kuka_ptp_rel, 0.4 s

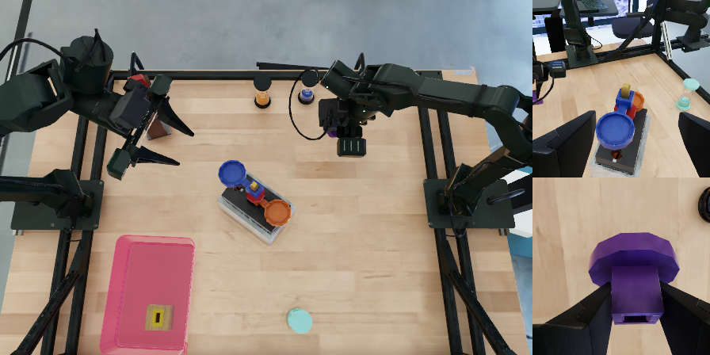R joints -30 91 64 -49 3 -33, 180 -187 97, 18 16 -97, 98 -2 17, 26. L joints 29 61 65 -38 44 25, 28 145 323, -33 -85 -41, -93 37 0, 55. Camera -226 -8 932, 31 0 -95, 0 -100 -1

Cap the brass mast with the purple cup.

R: PTP_REL {A1 11.13, A2 5.74, A3 15.79, A4 20.38, A5 -20.70, A6 14.63}
R: GRIP(0.0)
L: GRIP(55.4)
